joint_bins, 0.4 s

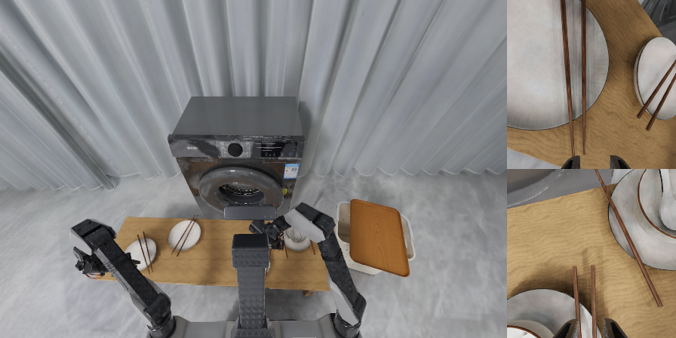R joints 51 117 -66 19 -26 61, 259 -83 424, 17 -4 -99, -26 -97 0, 14. L joints 64 130 -69 42 -45 46, 185 552 417, 25 -44 -86, 43 -75 50, 17. Camera -90 -29 1393, 66 2 -75, 0 -100 -3

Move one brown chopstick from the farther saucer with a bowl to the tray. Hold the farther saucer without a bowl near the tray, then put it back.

128 128 128 128 128 128 40 154 177 62 176 102 132 47
